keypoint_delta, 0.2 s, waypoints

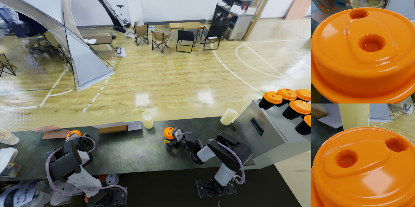R 90 799 378, -68 35 65, 69 0 72, 94. L -565 808 353, -68 39 62, 68 0 74, 93. Camera 850, -1 76 65, 100 2 0

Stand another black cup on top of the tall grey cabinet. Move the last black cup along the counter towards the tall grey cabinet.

R496507503503501505507504501 L490499510504494506496492501
